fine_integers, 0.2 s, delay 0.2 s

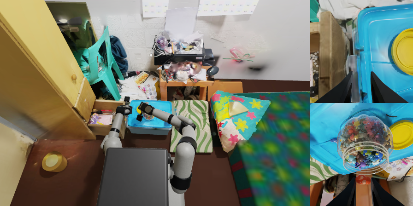R 519 41 158, 37 -20 -91, 50 87 1, 21. L 573 220 71, 56 -5 -83, -11 -99 -1, 24. Camera -166 -32 1327, 54 1 -84, 3 -100 0
51880,4117,15758,7078,26261,-1431,2063,57273,21984,7102,29761,-1683,9199,2386

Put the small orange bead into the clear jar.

51973,6046,14146,7512,26136,-1686,561,57438,21699,7293,29587,-1765,9392,2418
